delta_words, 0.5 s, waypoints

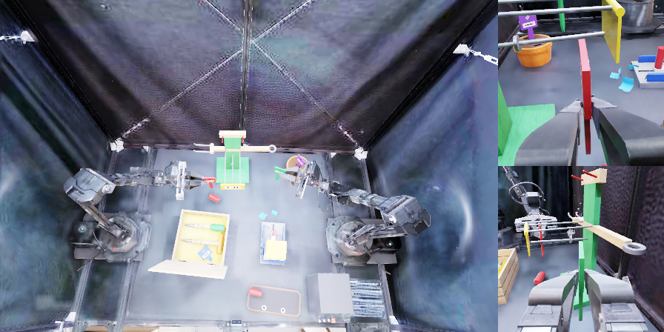R 182 1031 456, -93 9 35, 35 -1 94, 4. L -121 1069 428, 100 8 2, 2 0 -100, 4. Camera 1229, 5 91 42, 100 -5 0

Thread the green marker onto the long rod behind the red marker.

R left 103 down 42 near 44 tipnear 3 ccw 23 close 4 L away 1 tipaway 0 close 4
